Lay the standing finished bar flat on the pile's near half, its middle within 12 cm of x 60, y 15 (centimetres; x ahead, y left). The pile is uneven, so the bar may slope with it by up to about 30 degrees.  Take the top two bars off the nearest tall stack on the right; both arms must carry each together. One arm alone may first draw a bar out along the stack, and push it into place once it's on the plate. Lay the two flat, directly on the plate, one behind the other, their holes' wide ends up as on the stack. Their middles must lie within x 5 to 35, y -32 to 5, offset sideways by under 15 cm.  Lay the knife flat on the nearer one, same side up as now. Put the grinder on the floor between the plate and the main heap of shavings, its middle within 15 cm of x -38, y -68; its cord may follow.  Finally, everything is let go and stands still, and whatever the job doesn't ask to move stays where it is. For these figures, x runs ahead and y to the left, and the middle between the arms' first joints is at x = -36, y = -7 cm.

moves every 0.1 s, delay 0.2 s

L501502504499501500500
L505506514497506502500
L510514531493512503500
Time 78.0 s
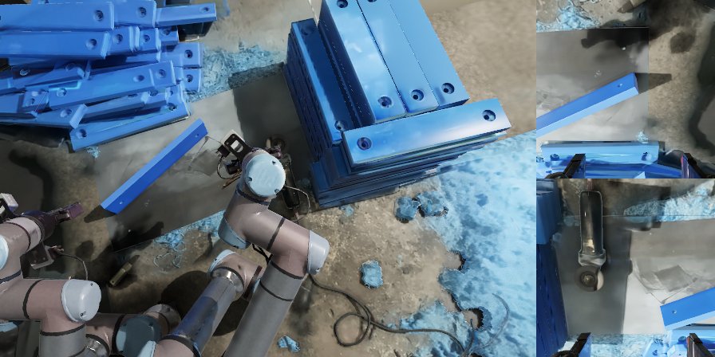C573 R494714331486587547405501469087 L367716292486588545405500470088

L517524550489520505500
L525536569485528506500
L532550585481535507500
L539565596478540508500
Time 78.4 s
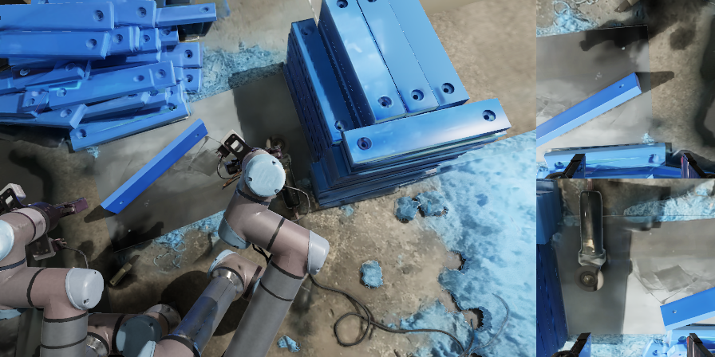C573 R494714331486587547405501469087 L369719298488590542402497479088

L544580602477544507500
L536566579482535505500
L538576577482536504500
L541585574482537503500
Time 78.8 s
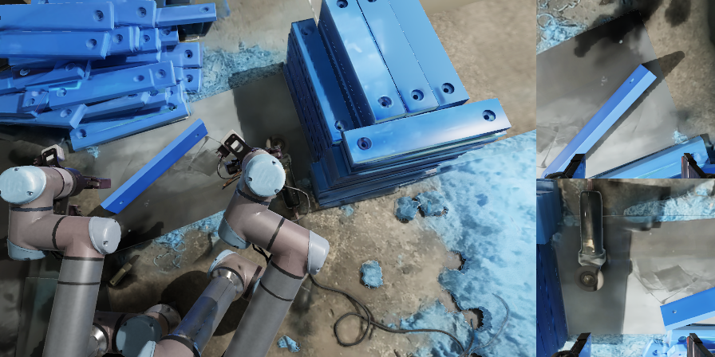C573 R494714331486587547405501469087 L377733320493596529401489511088

L544597574481540502500
L535578557485531501500
L535581551485531500500
L532577544487528499500
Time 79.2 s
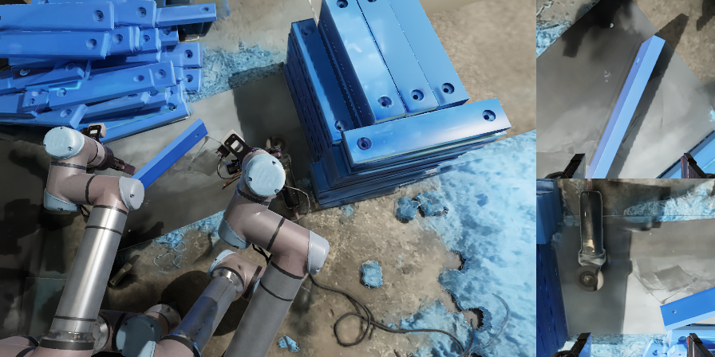C573 R494714331486587547405501469087 L386752338497599515410491542088

L530573538488525499500
L524560529491520499500
L517541519494514499500
L510525511496508500500
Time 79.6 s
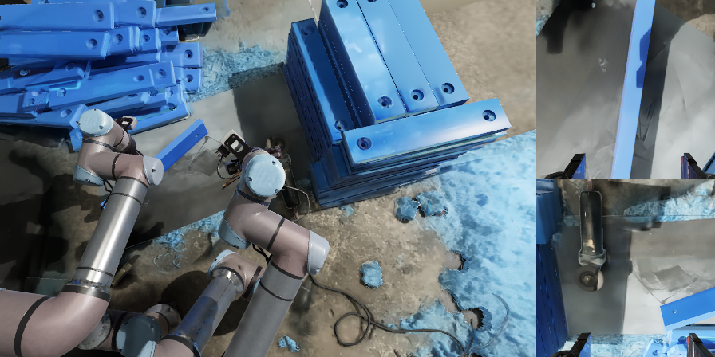C573 R494714331486587547405501469087 L394771349500600504422497563088

L506513506498505500500
L503506503
L502503502
L501501501
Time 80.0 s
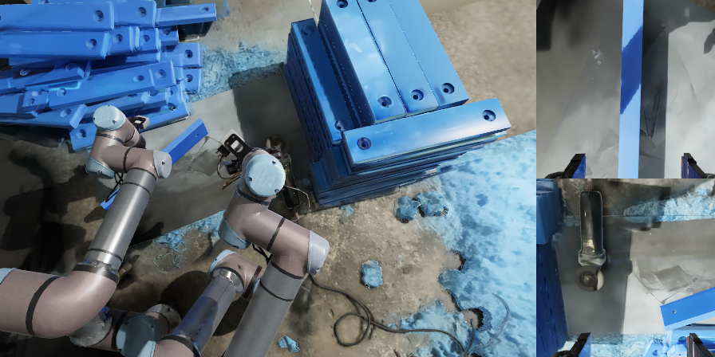C573 R494714331486587547405501469087 L397778353500600500428500569088

hold
hold
hold
hold
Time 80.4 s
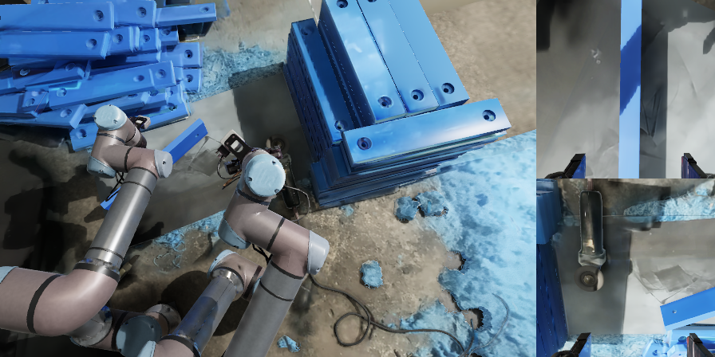C573 R494714331486587547405501469087 L397779353500600500429500570088

hold
R503505504
R512519514499501500500
R525541528498501499500
R539567541496502499500
R551593548495502499500
R557616549494503499500
R546595537495502499500
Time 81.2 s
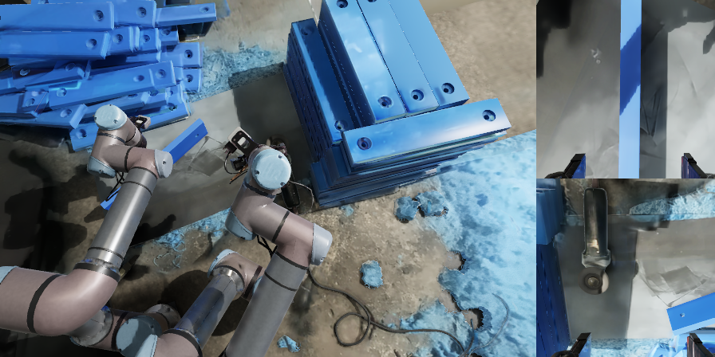C573 R499722337487588546405501470087 L397779353500600500429500570088

R545606530495503499500
R542611520495503499500
R541619513494503499500
R536617504494503499500
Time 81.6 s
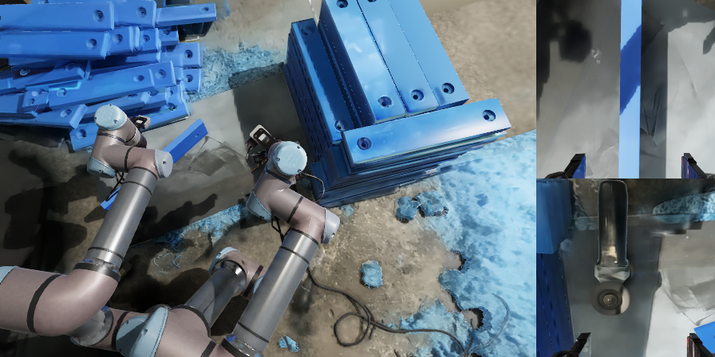C573 R511747347488590542404501472087 L397779353500600500429500570088

R528604497495502500500
R519579494496502500500
R512552494
R507530496
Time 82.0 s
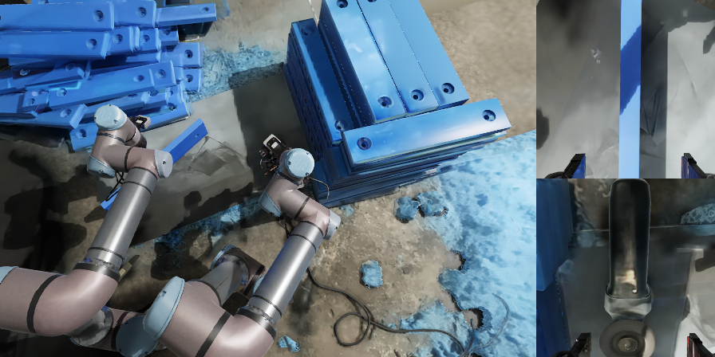C573 R520775349490592538403500474087 L397779353500600500429500570088

R504516498
R502508499
R501504499
hold
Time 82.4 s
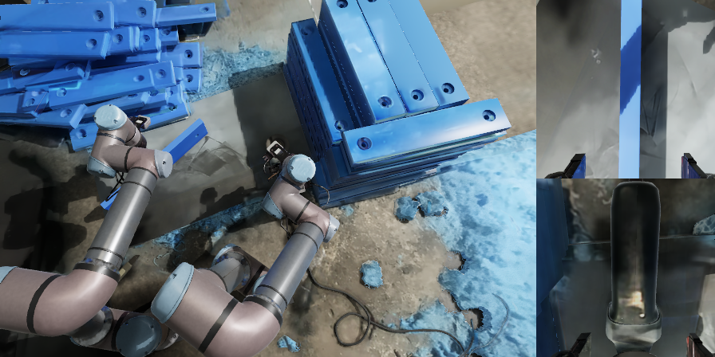C573 R522784348490593536403499475087 L397779353500600500429500570088

hold
hold
hold
hold
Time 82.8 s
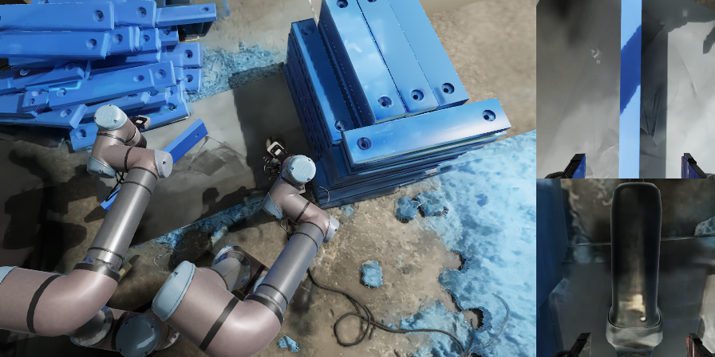C573 R523785348490593536403499475087 L397779353500600500429500570088

R500503500 L501506500
R500508499500499500500 L501512500
R501513499 L501518500
R501517498 L501522500
R501519499 L501524500500500500471
R500521500 L501525500500500500471
R500522500500499500500 L501526500500500500471
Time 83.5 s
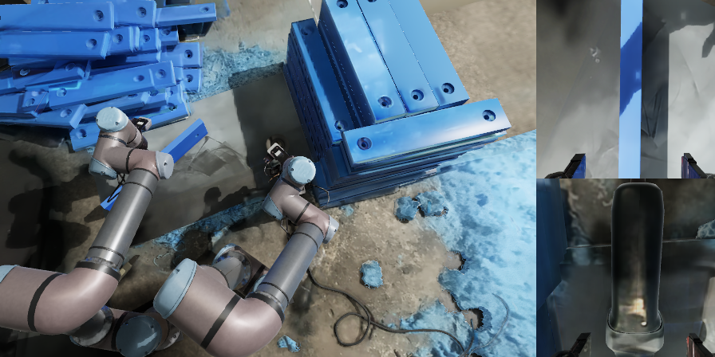C573 R523788347490593536403500474087 L397782353500600500429500570088

R500523501 L501526500
R500524501 L501526500500500500481
R500524501 L501526500
R500520501 L501522500
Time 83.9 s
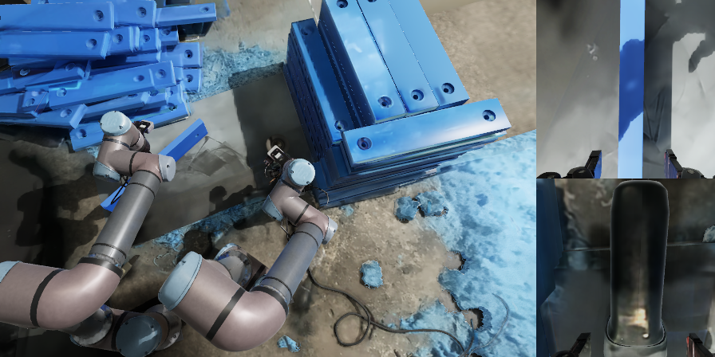C573 R523793347490593536403500474087 L397788353500600500429500570060

R499518502 L501519500
R499517503 L501515500
R498516504 L501513500
R498516504 L501511500
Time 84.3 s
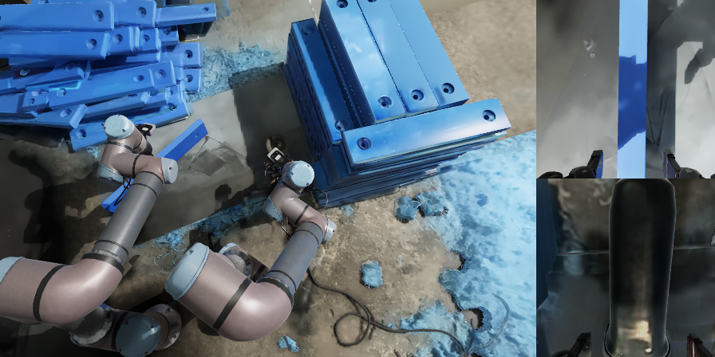C573 R523798348490593536404500474087 L397793353500600500429500570059

R498515504 L501510500
R498514504 L501509500
R498512504 L501509500
R498511504 L501508500
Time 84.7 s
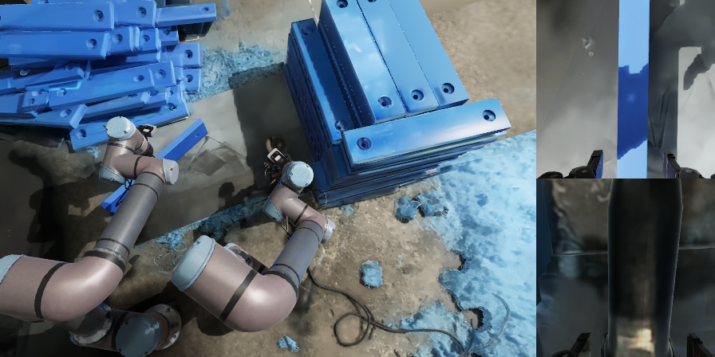C573 R523802349490593536404500474087 L397795353500600500429500570059

R498510503 L501507500
R498509503 L501507500
R498508503 L501506500
R498507502 L501505500
